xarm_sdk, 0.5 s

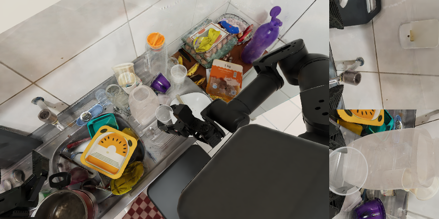R 341 -93 224, 77 15 -62, 21 -98 2, 64. L 480 329 441, 92 -28 -26, -29 -96 1, 95. Camera 175 43 925, 24 -22 -95, -67 -75 0
right.set_servo_cartesian([340.8, -93.4, 224.1, 178.4, -51.9, 13.2])
right.set_gripper_position(572)
left.set_servo_cartesian([480.5, 329.3, 441.4, 178.6, -74.7, -15.3])
left.set_gripper_position(850)

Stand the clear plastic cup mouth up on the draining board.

right.set_servo_cartesian([341.5, -82.1, 181.6, 175.6, -54.0, 18.1])
right.set_gripper_position(527)
